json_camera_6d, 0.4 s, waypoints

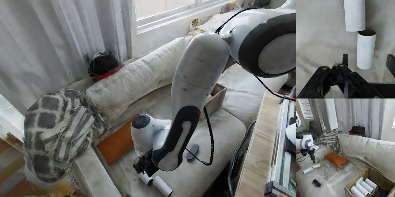R 1 348 722, 8 78 62, -78 43 -45, 65. Camera 1071, -6 -71 -70
{"arm": {"position": [0.001, 0.348, 0.722], "rotation": [0.620, 0.444, -0.647, -0.780, 0.434, -0.450], "gripper": 0.065}}

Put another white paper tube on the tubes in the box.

{"arm": {"position": [-0.020, 0.395, 0.767], "rotation": [0.654, 0.445, -0.612, -0.755, 0.439, -0.488], "gripper": 0.066}}
